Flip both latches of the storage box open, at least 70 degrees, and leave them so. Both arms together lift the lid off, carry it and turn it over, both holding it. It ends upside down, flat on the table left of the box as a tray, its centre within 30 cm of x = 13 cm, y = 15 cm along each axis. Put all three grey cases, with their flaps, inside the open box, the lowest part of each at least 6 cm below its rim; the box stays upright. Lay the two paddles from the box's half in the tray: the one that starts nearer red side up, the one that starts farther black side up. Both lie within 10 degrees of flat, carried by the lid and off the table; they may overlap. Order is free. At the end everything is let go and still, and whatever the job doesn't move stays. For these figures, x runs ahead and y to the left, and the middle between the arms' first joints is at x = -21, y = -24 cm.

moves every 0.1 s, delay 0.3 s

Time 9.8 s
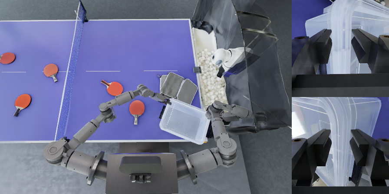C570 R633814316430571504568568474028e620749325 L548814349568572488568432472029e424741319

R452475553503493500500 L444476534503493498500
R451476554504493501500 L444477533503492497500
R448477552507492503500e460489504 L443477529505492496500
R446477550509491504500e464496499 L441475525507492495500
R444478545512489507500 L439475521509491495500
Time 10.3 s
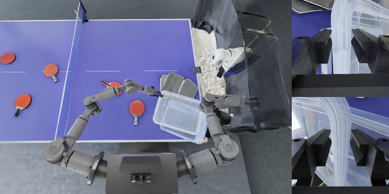C570 R614800338430572500571569483028e602737334 L525798362572570498567430476029e396740328

R441477543514489510500 L439472514511491494500
R439477540516488513500e480505495 L438472509513491494500
R436476536518486515500 L437472506516492494500e433521463
R433475528522485516500 L438472497520494493500e435526450
R430474522525484518500 L436475492522495493500
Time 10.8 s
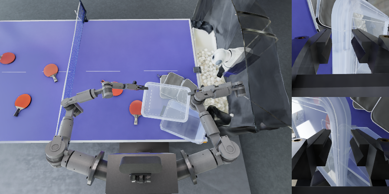C570 R585788364422563501562577511028e585733334 L493784373576561521564428475029e359743324

R429473511528483518500 L436478485526497494500
R428471503531482518500 L437479478529499494500
R500500500500500500506 L500500500500500500500
R500500500500500500500 L500500500500500500500
R476495505510494504506 L484494501510499498500
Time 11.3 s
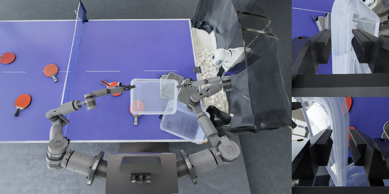C570 R558780375410544500539579547025e579734332 L467773374578545544562433459029e334751307

R494499502502499501506 L493502499503500501500
hold
R500500500500500500506
R500500500500500500506
hold
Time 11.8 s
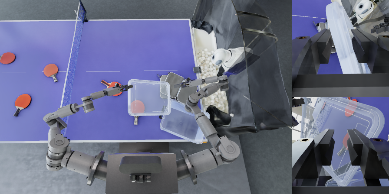C570 R557780376410543500537578551018e577734332 L466771373579542545560433457028e330753302

R500500500500500500506
hold
R500500500500500500506
R500500500500500500506
hold
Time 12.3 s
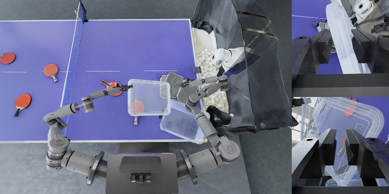C570 R557780376410543500537578551012e577734332 L466771373579542545560433457028e330753302

R500500500500500500506
hold
R500500500500500500506
R500500500500500500506
hold
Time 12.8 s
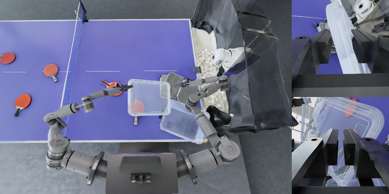C570 R557780376410543500537578551006e577734332 L466771373579542545560433457028e330753302

R500500500500500500506
hold
R500500500500500500506
R500500500500500500506
hold
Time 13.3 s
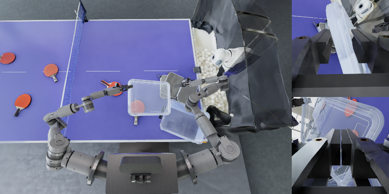C570 R557780376410543500537578551001e577735332 L466771373579542545560433457028e330753302

R499517504494502505540
R497535508488503509540
R500545510486505511540
R503549512485508512521e548540487
R496539508489506509509e534537485
R491528505494504505500
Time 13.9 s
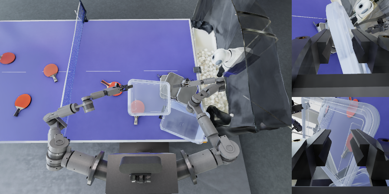C570 R556789379406535499531586540035e584738332 L466771373579542545560433457028e330753302

R493512503497502503500
R498503500
hold
hold
hold
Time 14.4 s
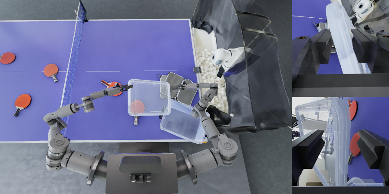C570 R553804383403524502524594525048e597750327 L466771373579542545560433457028e330753302

R492503498500500500495
R483507496500500500495
R482506498
R484504500
R492502500500499500495
R498500500500499500495e498505497
R500500500500500500491e498504497
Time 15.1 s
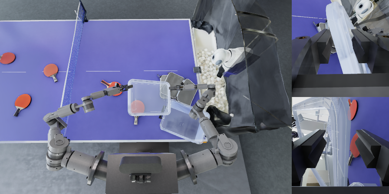C570 R548806382403524503524594524044e593751327 L466771373579542545560433457028e330753302

R500501499500500500491
R499500500500500500491
R500500500500500499491
R500500499500500500491
R499500500500500500495
